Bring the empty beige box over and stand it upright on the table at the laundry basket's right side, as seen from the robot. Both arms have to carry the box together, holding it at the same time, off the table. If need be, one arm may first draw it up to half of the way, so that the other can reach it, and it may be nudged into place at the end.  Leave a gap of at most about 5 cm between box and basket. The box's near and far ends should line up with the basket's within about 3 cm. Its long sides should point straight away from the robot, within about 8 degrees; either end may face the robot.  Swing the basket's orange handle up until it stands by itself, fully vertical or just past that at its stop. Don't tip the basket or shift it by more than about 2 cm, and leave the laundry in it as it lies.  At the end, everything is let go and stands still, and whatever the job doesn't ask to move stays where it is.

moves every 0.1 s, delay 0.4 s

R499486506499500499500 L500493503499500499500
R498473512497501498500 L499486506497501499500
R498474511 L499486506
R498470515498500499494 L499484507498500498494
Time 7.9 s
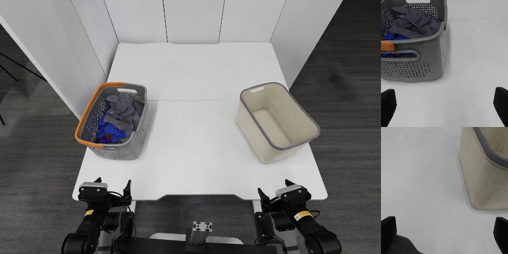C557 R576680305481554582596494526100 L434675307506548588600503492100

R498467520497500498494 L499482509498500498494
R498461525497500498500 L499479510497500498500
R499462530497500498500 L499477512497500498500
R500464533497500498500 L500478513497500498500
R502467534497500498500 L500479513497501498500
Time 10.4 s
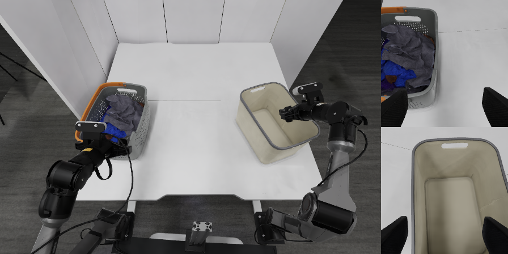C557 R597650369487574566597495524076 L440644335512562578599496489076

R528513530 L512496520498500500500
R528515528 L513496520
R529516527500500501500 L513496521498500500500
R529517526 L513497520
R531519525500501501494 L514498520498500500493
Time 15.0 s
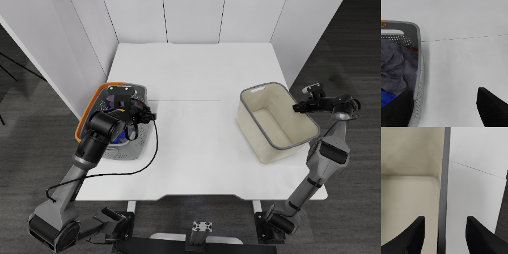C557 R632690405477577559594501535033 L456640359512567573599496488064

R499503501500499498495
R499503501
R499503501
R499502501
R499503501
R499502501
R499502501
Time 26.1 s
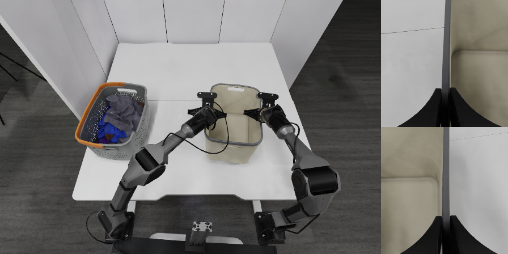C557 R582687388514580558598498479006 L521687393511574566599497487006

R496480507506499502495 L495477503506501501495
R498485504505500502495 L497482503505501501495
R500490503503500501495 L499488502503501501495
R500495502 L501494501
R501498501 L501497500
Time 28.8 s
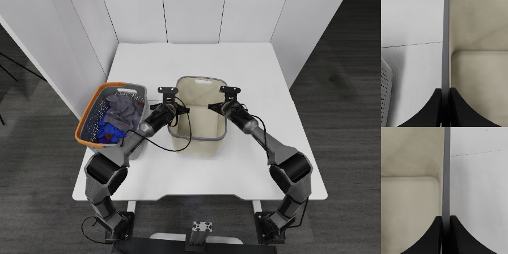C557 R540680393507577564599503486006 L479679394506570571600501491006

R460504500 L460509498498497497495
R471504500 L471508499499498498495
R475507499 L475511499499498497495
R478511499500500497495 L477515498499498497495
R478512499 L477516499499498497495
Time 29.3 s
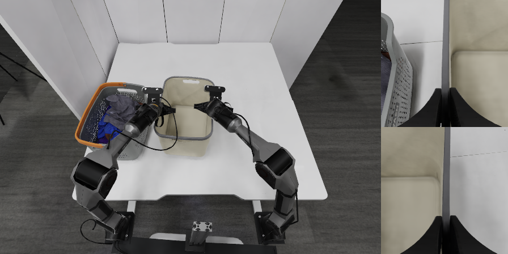C557 R525681394505577563599503488006 L464679394504570571600501493006

R484509499 L483513499499498497495
R491510499 L491514500499498497495
R497512499 L496515500500499497495
R498512500 L498516500500499496495
R499513500500500498495 L498516500499499497495
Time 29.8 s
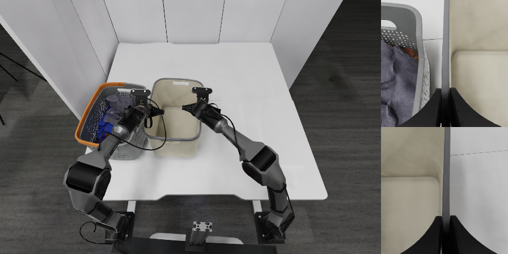C557 R513684395504578563599504489006 L452682394503571571600502494006

R500513500 L498514500499499497495
R500513499 L500514501500499497495
R501513500 L501514502500499497495
R502514501 L501515502500498497495
R502512501 L501512503500499497495
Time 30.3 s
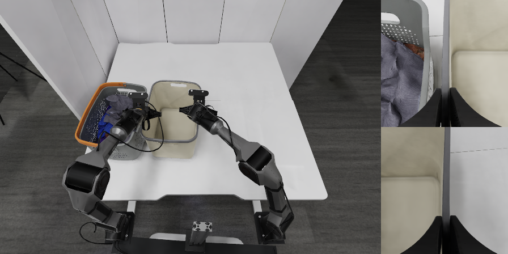C557 R511688394505578563599503489006 L450686393503571571600501495006

R502509500 L501510503500498497495
R502508499 L502510502499499497495
R503508499 L502509501499498497495
R503508499 L502509501499499497495
R503508499 L502509501499498497495
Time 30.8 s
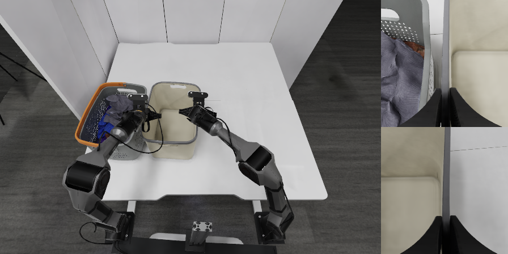C557 R511690394504577563599503490006 L449688393503570571600501495006

R502507499 L501508501499498497494
R501507499 L501507500498498497495
R501506499 L501507500498499498495
R501506499 L501506499
R501506499 L501505499
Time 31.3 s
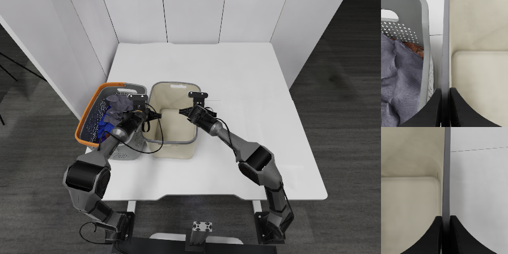C557 R511690395504577564599503490006 L449689394503570572600501495006

R500505499 L500505499
R501505499 L500505499
R501504499 L500504499
R500504499 L500504499
R500504499 L500504499
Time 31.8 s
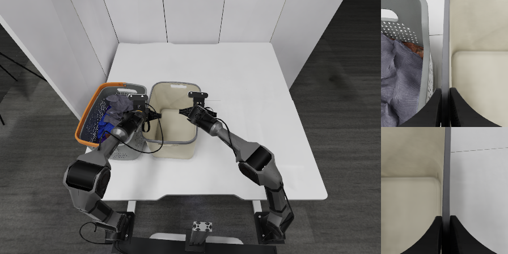C557 R511690395504577564599503490006 L449689394503570572600501495006

R500504499 L500503499
R501503499 L500503499
R501503499 L500503499
R500503499 L500503499
R500503499 L500503499
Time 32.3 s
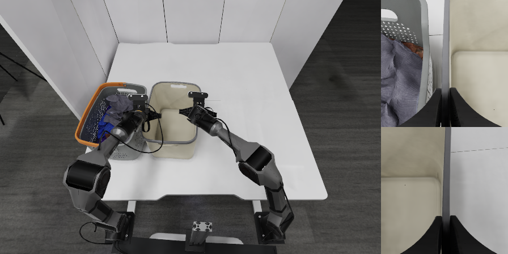C557 R511690395505577564599503490006 L450689394504570572600500494006

R501503499 L500503499
R501503499 L500503499
R501502499 L500503499
R501502499 L500503499
R500502499 L500503499
R500502499 L500503499
R501502500 L500503499
R501502500 L500503499
L500503499
L500503499
L500503499
R500501499500499499495 L500502496499498500495
R499501498500498499495 L499502493499497500495
R499501497500497499495 L499502490499496500495
R499500497500497499495 L499503488499497500495
R500500498 L499503489
R500500498 L498502490
R500500498 L498502491
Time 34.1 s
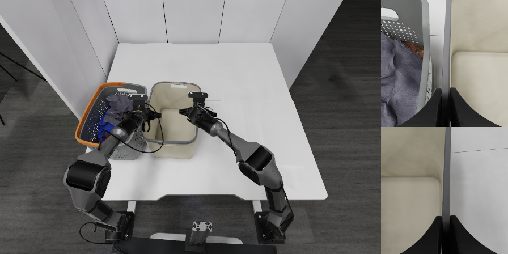C557 R511690395504576564599503490006 L450689394503570572600499497006

R500501498 L499503491
L499503491
L499502492
L498502493
L498502493
L499502494
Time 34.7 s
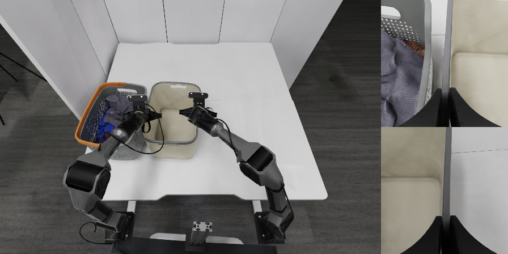C557 R511690395503576565600503491006 L450689393503569572600498499006

L499502496
L499502497
L499502497
L499502497
L499502498
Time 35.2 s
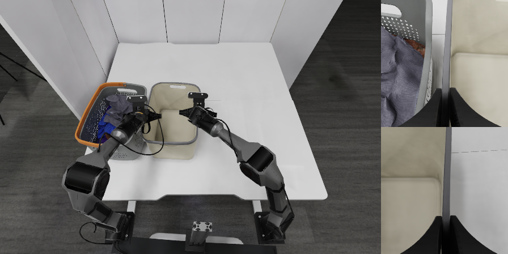C557 R511690394503576565600503492006 L449689392503569572600497499006

L499502498
L499502498
L499501499
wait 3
R501500500500500501533 L499501500499501502533
R501500500500500501533 L499501500500501502533
R498497502501503504523 L501497503502499498523
R491484506505504511505 L508483513508497492505
R490479507506504512500 L510478516510498491500
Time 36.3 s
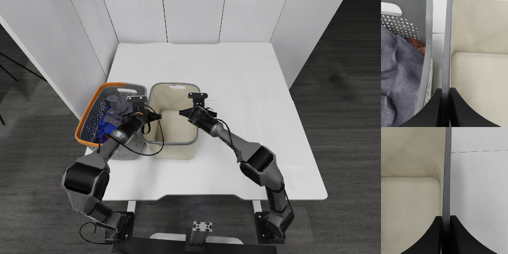C557 R511691394504577564600500494011 L449690391501570571600499499010

R490480507505503511500 L509480514509499493500
R491482505504502509500 L507485511507500495500
R494487503503501506500 L504491506504500496500
R497494501501501503500 L502495503502500498500
L501497501
